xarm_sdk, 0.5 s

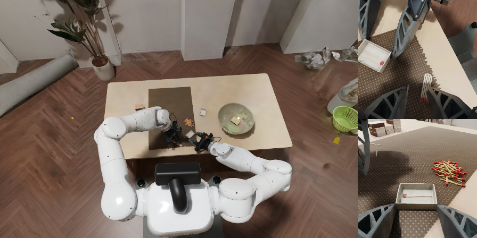R 454 -97 8, 64 61 -47, 69 -72 0, 49. L 421 -3 43, -15 -41 -90, -95 33 1, 22. Camera -118 -1 1262, 49 -1 -87, -3 -100 -1
right.set_servo_cartesian([453.6, -97.2, 8.3, -179.7, -61.8, 43.4])
right.set_gripper_position(489)
left.set_servo_cartesian([420.9, -3.3, 42.7, 179.6, -25.8, -108.8])
left.set_gripper_position(222)

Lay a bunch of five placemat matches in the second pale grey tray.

right.set_servo_cartesian([453.4, -97.0, 8.4, -179.8, -61.8, 43.5])
right.set_gripper_position(470)
left.set_servo_cartesian([415.2, 8.7, 41.6, 180.0, -26.2, -117.7])
left.set_gripper_position(226)
